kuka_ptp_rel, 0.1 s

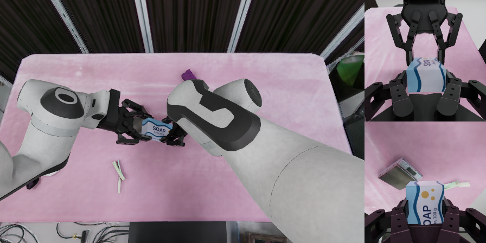R joints -4 9 27 -134 59 141 18, 464 56 172, -4 64 -77, -100 -5 0, 47. L joints 34 3 -32 -140 -63 120 89, 462 108 193, 2 -79 -62, -100 -4 1, 56. Camera 220 -14 861, 38 2 -93, 7 -100 0

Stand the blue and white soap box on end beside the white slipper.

R: PTP_REL {A1 0.01, A2 -0.01, A3 0.02, A4 0.04, A5 -0.04, A6 -0.03, A7 0.06}
R: GRIP(37.2)
L: PTP_REL {A1 -0.28, A2 -0.13, A3 0.28, A4 -0.09, A5 -0.13, A6 0.01, A7 -0.08}
L: GRIP(43.8)
